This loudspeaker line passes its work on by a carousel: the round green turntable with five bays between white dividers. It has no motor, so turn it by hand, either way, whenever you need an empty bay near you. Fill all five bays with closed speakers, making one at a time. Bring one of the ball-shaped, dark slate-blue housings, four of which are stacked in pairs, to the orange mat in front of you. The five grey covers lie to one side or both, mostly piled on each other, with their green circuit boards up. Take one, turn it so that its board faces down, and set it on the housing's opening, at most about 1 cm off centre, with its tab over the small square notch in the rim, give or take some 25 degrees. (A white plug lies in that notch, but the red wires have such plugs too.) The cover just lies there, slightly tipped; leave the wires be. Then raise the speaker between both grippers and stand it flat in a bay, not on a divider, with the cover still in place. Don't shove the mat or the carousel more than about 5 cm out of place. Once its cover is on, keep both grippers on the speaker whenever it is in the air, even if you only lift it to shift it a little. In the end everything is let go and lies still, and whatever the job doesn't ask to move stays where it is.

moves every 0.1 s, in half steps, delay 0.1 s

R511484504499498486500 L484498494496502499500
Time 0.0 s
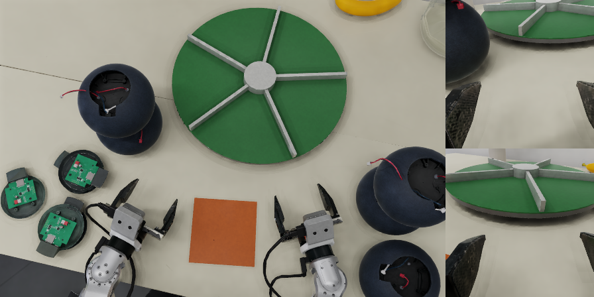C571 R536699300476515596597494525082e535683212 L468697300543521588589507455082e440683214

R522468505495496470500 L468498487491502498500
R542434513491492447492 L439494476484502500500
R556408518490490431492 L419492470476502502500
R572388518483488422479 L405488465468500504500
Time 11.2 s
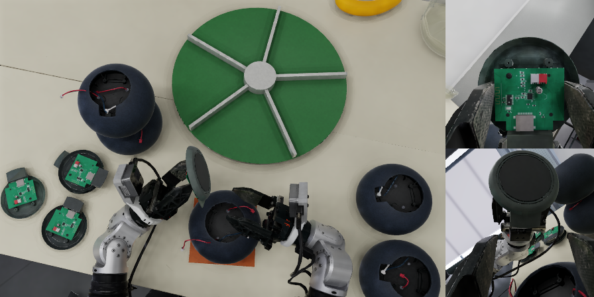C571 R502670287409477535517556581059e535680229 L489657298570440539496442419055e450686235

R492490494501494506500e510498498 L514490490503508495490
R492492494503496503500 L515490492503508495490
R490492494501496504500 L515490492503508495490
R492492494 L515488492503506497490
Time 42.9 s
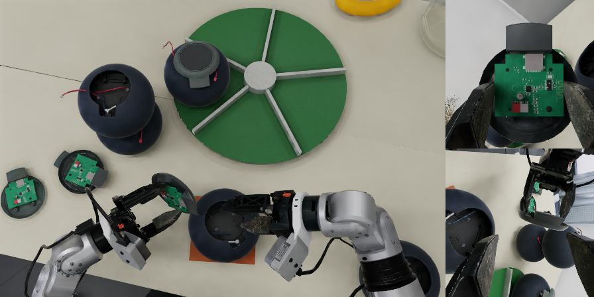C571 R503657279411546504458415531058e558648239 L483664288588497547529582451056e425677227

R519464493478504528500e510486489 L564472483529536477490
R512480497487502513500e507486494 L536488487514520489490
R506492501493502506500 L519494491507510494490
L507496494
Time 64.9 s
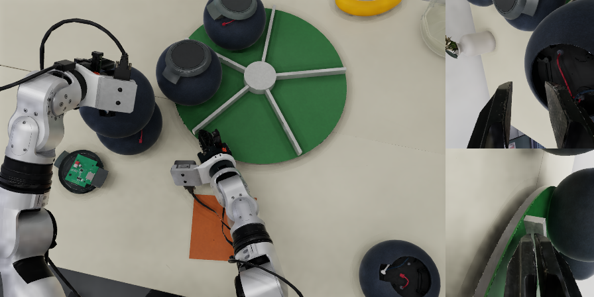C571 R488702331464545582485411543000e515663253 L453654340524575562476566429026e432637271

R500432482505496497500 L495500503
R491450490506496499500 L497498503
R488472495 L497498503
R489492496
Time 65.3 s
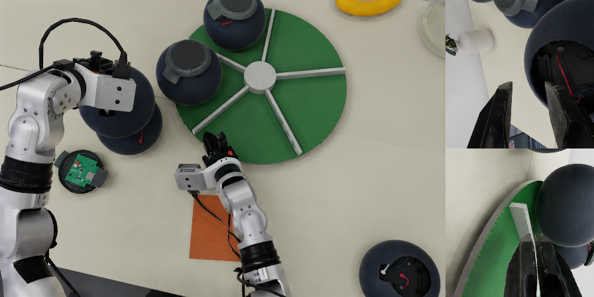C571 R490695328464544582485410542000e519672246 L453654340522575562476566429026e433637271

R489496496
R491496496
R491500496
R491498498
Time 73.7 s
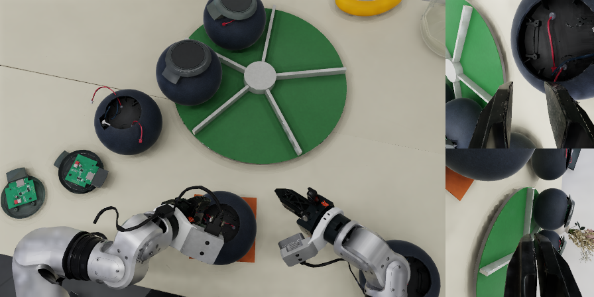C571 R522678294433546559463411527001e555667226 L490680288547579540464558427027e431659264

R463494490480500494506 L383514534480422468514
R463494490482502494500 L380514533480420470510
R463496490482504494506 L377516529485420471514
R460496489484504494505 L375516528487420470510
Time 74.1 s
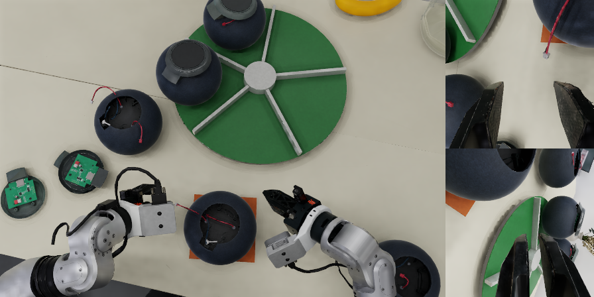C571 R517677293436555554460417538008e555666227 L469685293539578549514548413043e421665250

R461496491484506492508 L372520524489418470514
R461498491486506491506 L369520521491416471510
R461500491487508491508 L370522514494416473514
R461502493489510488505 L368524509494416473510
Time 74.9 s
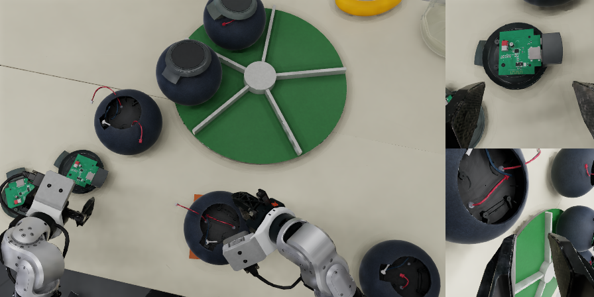C571 R504677289447570549457429555025e550668233 L425693299507574567593519470075e424676234

R461508491498514484500 L371516483503418477500
R461506493503514485500 L376516480505420476500
R472504496503512487500e488486529 L405512481504440483500
R481502498504510489500e498478525 L432510483501458487500
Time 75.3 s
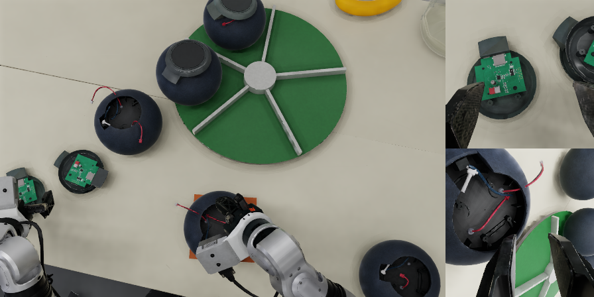C571 R498678288457575550455434560025e547667238 L404696297485573567598504518075e428678237

R492502500503506493500 L467504489499480496500
R492500500 L486502495498494500500
R497496503506500501500
R497492505508500500500 L502498501
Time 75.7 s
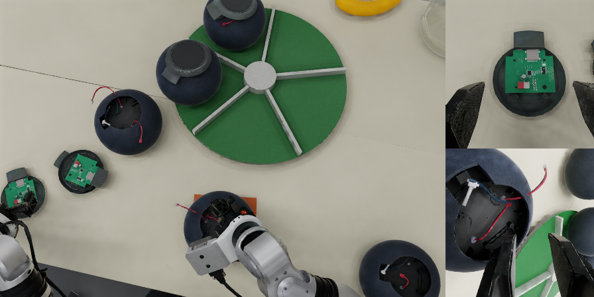C571 R496679287461577550454436562025e547665241 L397697295478573564594500533075e429678239

R497492505506500501500 L505498503
R497494505506500499500 L505498503
R497496505 L505498503
R499496502 L503498503
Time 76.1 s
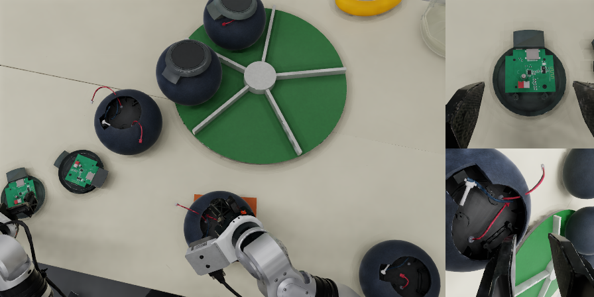C571 R496679287461576552454435561025e547665241 L397697295478573564595500532075e429678239

R499496502
hold
hold
hold
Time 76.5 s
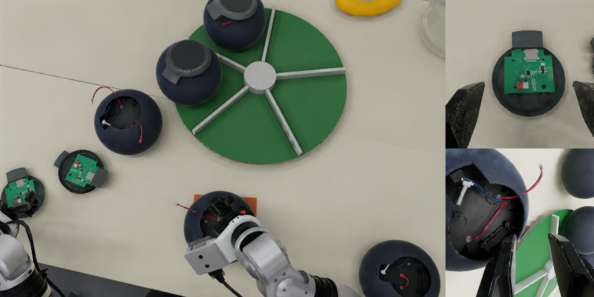C571 R496678287462576553454435560025e547665241 L397697295478573564595501531075e429678239

hold
R496504499500508500500 L499506504500498498500
R492508500500514500500 L498512511498498499500
R487516499498522500500 L496522519495498497500
R485522499498526500500e478496522 L497530523493498496500
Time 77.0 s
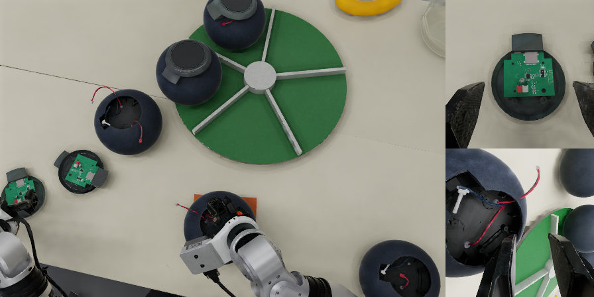C571 R495679288464575555457434562025e545666242 L397697297478574564595501532075e429678240

R486530510500518500500e486494518 L497536521495498497500
R490542517498510499500 L495540515
R491548521 L496540511
R488548519 L497538513
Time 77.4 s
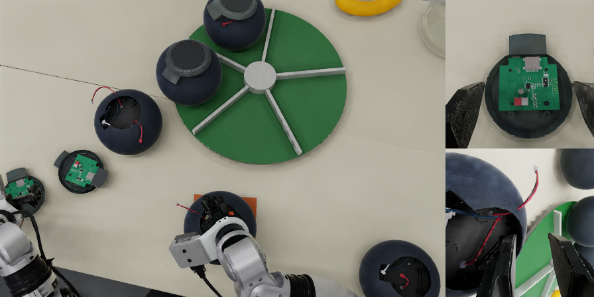C571 R492683290469574559463433565025e542665244 L396703300477575562594501533075e431678243

R494532510 L500524508
R499518502 L503512505
R500508498498500499474 L505504503500502498464
R499508496498500500474 L507504503500502498464
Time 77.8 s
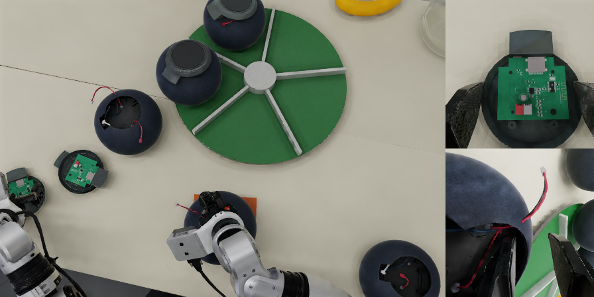C571 R491687292470576558463434566019e541667244 L395706301477575562594502533069e433679244

R500504500500500500487 L507504503500500498477
R500502500500500500490 L504502501500500498485
R500502500500500500490 L504502501500500498485
R500502500500500500490 L504502501500502498485
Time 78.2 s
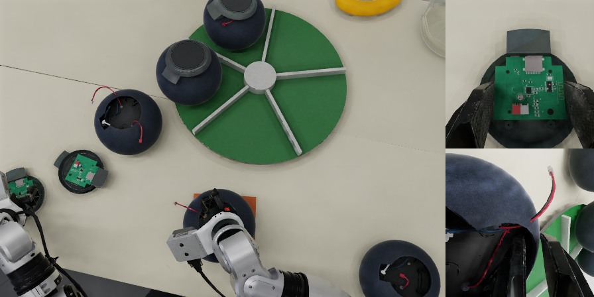C571 R491688292470576558463435566011e541667244 L395707301477575562594501533055e433679244

R500484500 L502484500
R500468498 L502464500
R500454498 L500450500
R499444502e507458529 L496446499
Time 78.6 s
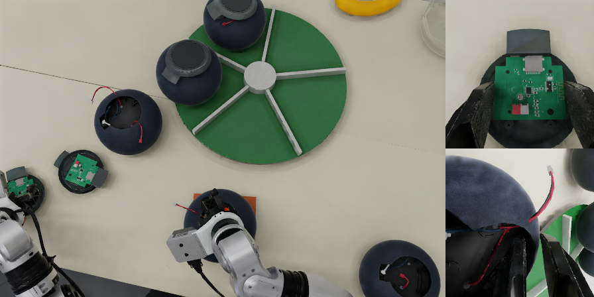C571 R492686291471577556462436567010e541666245 L396704301479576562595500532055e432678244

R499458504e507466523 L498466499
R500480500 L498482499e501498506
R497496497 L498494499e507502504
R498492500 L494496499
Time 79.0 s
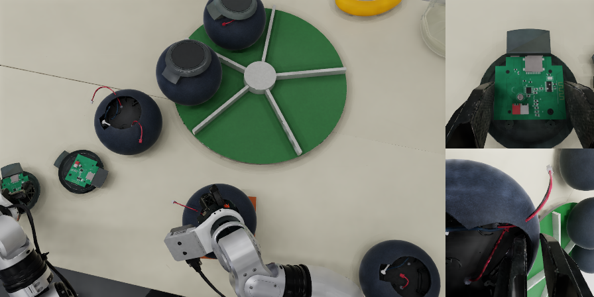C571 R491681291470577557462436567010e542661248 L397699301480576562595500531055e429676245

R499492502 L493498497
R499492502 L496498499
R499492502 L496498499
R499492502
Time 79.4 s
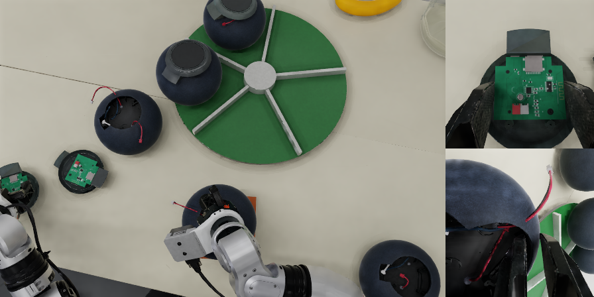C571 R491681291470577557462436567010e542661248 L396698301479576561595501532055e430676246

R500494502
R500496502
hold
hold
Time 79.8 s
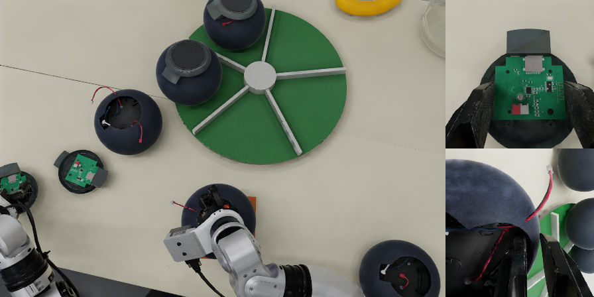C571 R491680291469576557463435566010e542661248 L396698301478576562595501532055e430676245

hold
R500500498497488497491 L511490502504512507490
R497500497496476493491 L519482504506524517490
R495502489491460490491 L537472508511540528490
R492506483489450488491 L548466513513550536490
R491508480487442489491e529462501 L557464515514554540490
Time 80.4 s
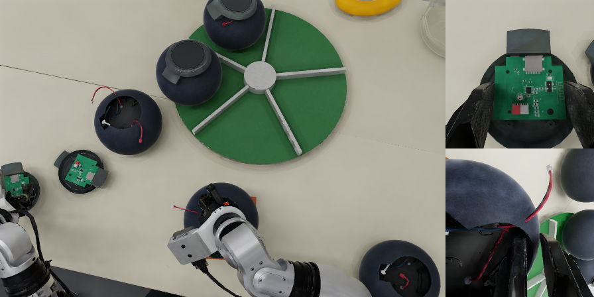C571 R491680291465579551450438561010e544659248 L399696301479572567598511519056e430678241

R489508478487440491491e523462503 L559464517516556543490
R490508474486440495491 L563468514516554543490
R488512468485438497491 L562470512519552545490
R493506471488440501491 L562470512519550547490
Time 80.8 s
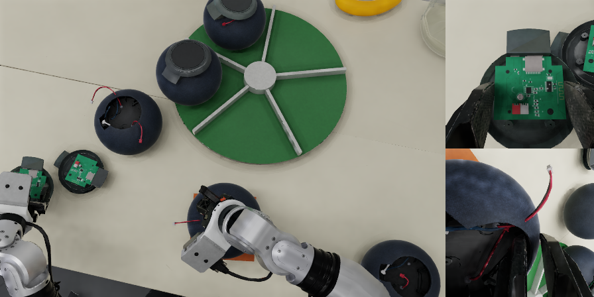C571 R490681287455583532428445543009e548653249 L408691302486562577593535490056e430680232

R496502474490440502491 L564474511522548548490
R496502474491442506491 L564476511524546548490
R498502474492442508491 L566478509526544547490
R494510475492456508491 L549480507520532534490
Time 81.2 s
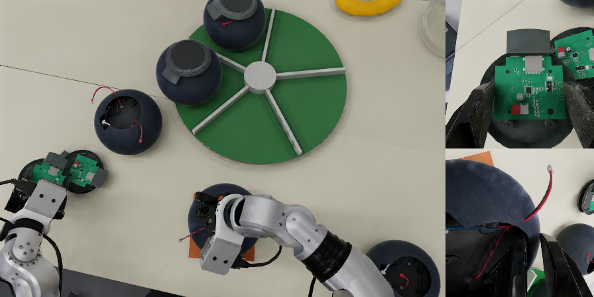C571 R489682284448584512417446517009e548650250 L418688304493549587574561471056e431681225

R498514482493472506491 L534486504514520523490
R498524490495488505491 L515492503509508510490
R499530494497496503491 L504496499
R500526498
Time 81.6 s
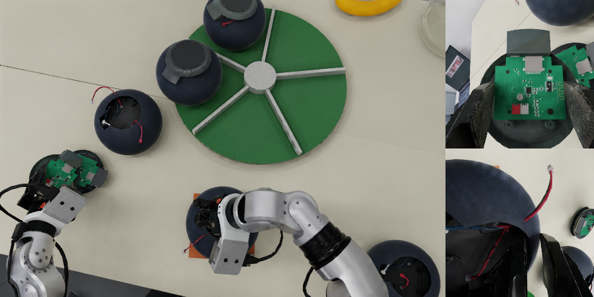C571 R488684282444583502417444504009e546650251 L423685305498541591561573468056e431681221

R501514498 L497502497
R500504498497500503517 L497502497
R499502496497500503517 L497502497
R499502496496500501513 L497500497
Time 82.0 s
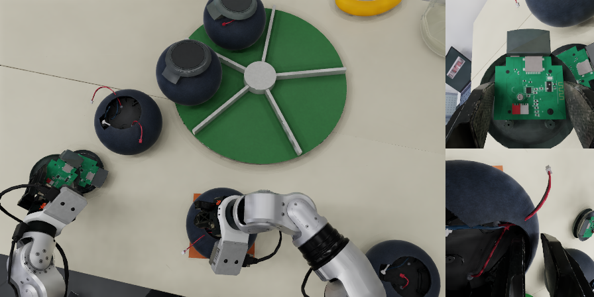C571 R488686281444583502417444503017e545652251 L424685305498541591560573468056e432681221

R501504498
R501504498
R501502496
R499502496
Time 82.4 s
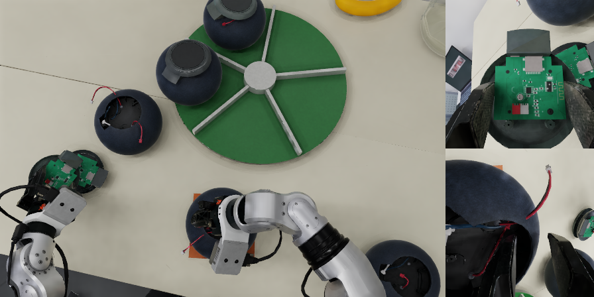C571 R488686282444583502418444504024e546651251 L423685304497541591560573469056e432681221

R514478497
R528452497
R536432498499500504500 L514498497502508500490
R532426496500500508500 L526494496504514501490
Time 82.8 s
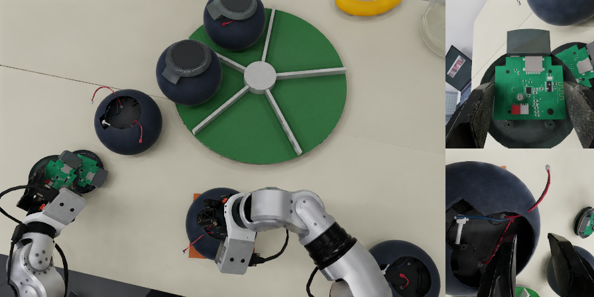C571 R492682281444583501417444505024e548649251 L423685304498541591561573469056e432681220

R525436494499502521500 L571480487517540502490
R519444493499504529500 L608468480528560504490
R517452492496506534513 L636458474536576504490
R515452492496506536513 L641452473541578500490
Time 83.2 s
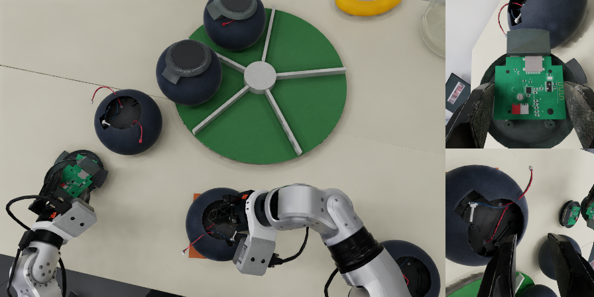C571 R496672281436577501424436508027e552645248 L434683301518532593551577463056e431680216

R515452494496506536516 L639452469545578498490
R518452496496506536510 L633454464544576494490
R518452496494506534514 L630454461545574489490
R519452493494504534510 L626454458544574485490
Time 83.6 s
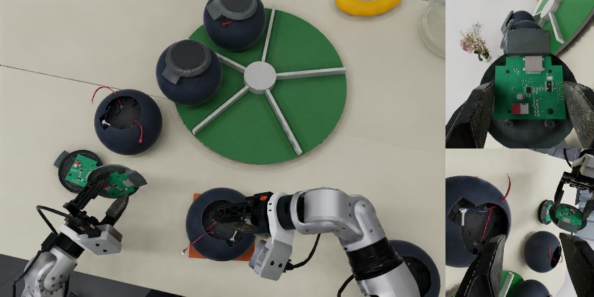C571 R499665279422563501438422512047e556646244 L457674297558509581536587466056e429679216

R517452494492504535510 L621456455543572484490
R519454493492502535506 L616456452541572482490
R519456493491502533500 L610458451538570479490
R521460493493502530500 L602462453534568478490
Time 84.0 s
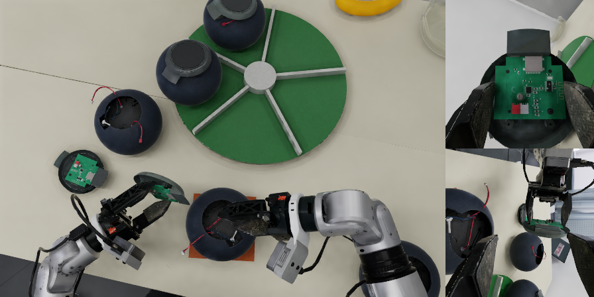C571 R501658278411546499455413517059e557646241 L478665290585483549532592477056e430680227

R517470494493500524500 L577476461524554482490
R513478495496500517500 L557486470515540486490
R508490498498500509500 L529496483506522492490
R504496499 L514498490501510496490
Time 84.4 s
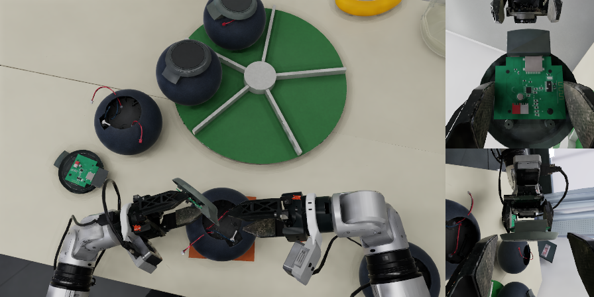C571 R504653277406534498467408520059e558647240 L490660284593468519535592481056e433681238

R504502501 L503500497
R504502501
R504502501 L502496500
L502496500
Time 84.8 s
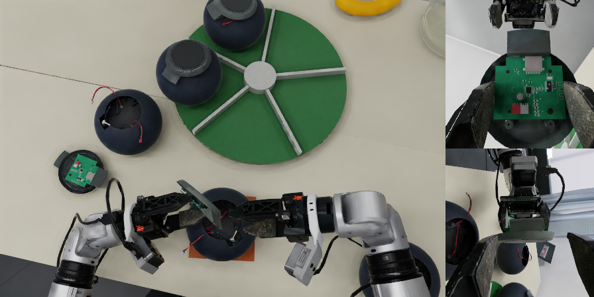C571 R504652277406533498467408520059e558647240 L491660284593468517535592481056e434681239

hold
hold
hold
hold
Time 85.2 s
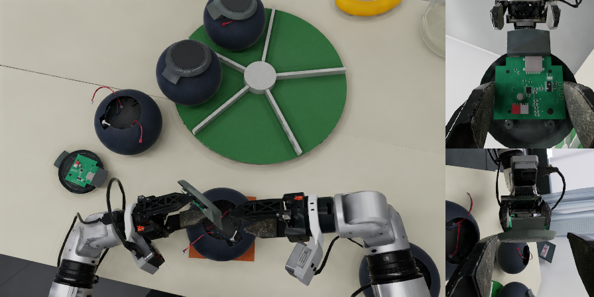C571 R504653277406533498467408520059e558647240 L491660284593467516536591481056e434681240

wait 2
R485506499
R473512498498500499500
R474514496
R472510496
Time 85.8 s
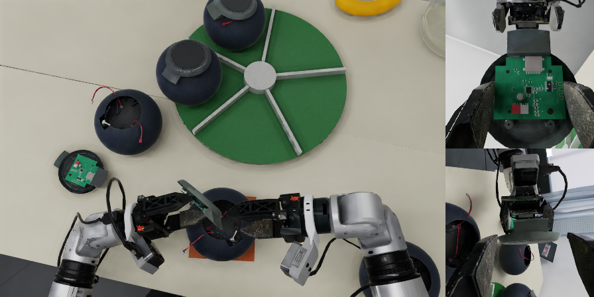C571 R502654277406533498468408522059e558647240 L491660284593467516536591480056e434681240

R473508498
R470508497502496500500
R481506496
R483504498
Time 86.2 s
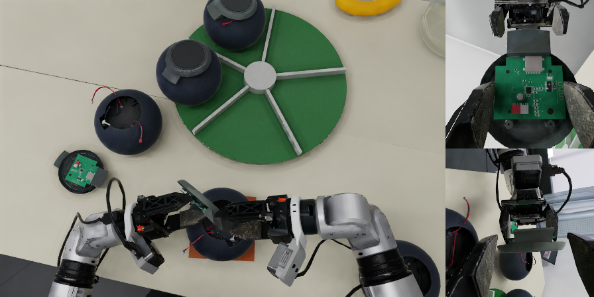C571 R498656276406533497467408522059e557649241 L491660284593467516536591480056e434681240

R483504498
R479504497
R481504496
R481504498
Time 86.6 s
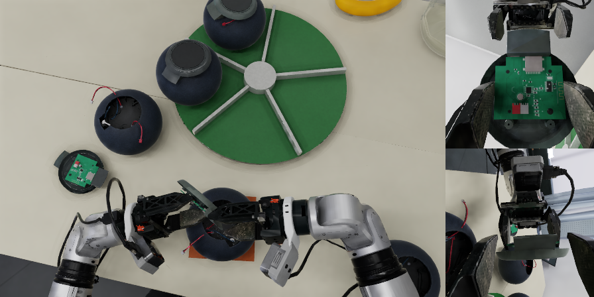C571 R496656276406533497467408522059e557650241 L491660284593467516536591480056e434681240

R487502499
R491502498
R495500497502498500460
R496498499502498500460
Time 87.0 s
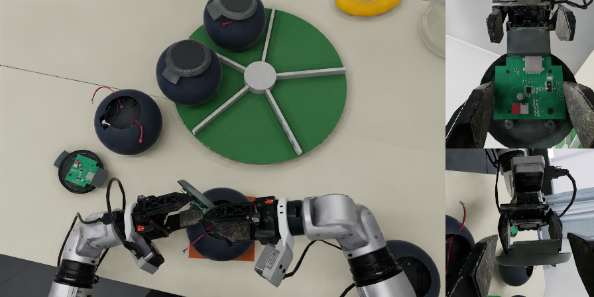C571 R494657276406533497467408522052e556650241 L491660284593467516536591480056e434681240

R496498499502498500474
R496500499502498500483
R496500499502498500483
R498500499502498500483
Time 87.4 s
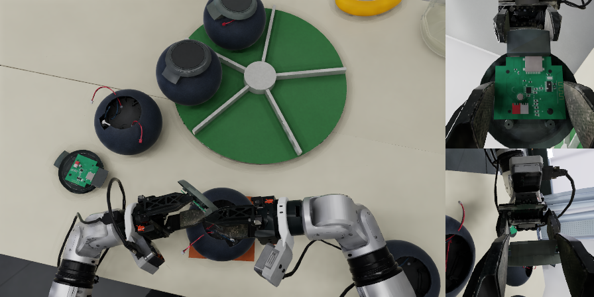C571 R494657276406533497467408522037e556650241 L491660284593468516535591480056e434681240

hold
hold
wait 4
L500500500502500500521
L500500500500500500521
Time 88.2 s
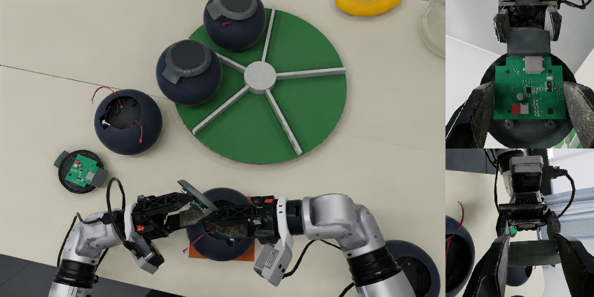C571 R494657276406533497467408522037e556650242 L491660284593467516536591480058e434681240

L502502500500500502516
L502508500
L502506500
L500506500
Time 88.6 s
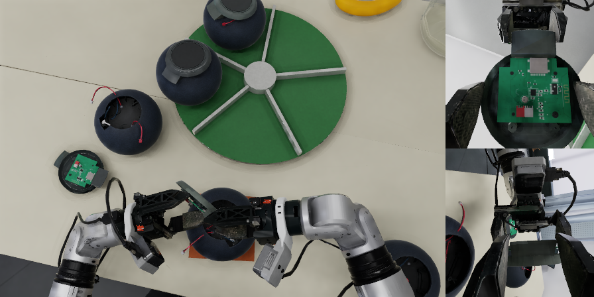C571 R494657276406533496467408521037e556651242 L491659284593466516537591481075e434681240

L500506500
R508498508 L476512495
R514496517 L451520493
R518506516516504490490 L446530498492494508496
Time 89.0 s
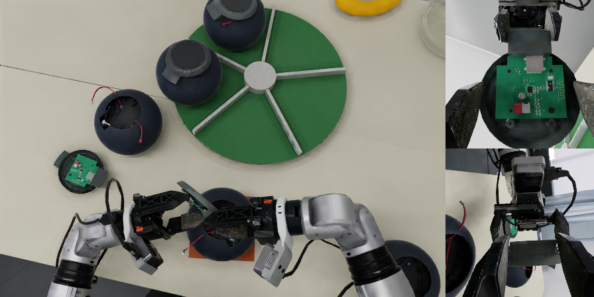C571 R495657276406534496466408521037e556650242 L490661283594469516534592481075e433680239

R516518508532508480490 L457532508483488514500
R517532502551510465490 L471542517477482524491
R514538499562510457490 L479548524474476529493
R514540497566506449490 L483554525474474531490
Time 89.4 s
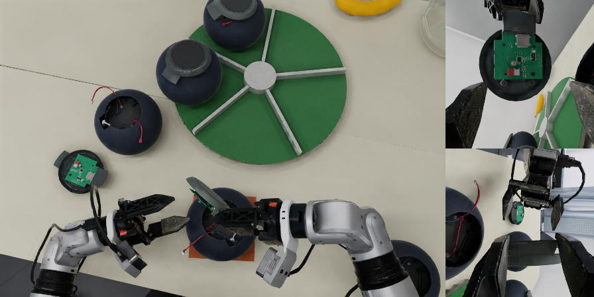C571 R497661277411545506455411505037e557651239 L483669284595482525524593473068e427678235

R516538498568504447490 L484554526477470532493
R516538498567500443490 L484558526481470533490
R518540498564498442490 L483558525483470533493
R520540497561494438490 L485560524485470532490
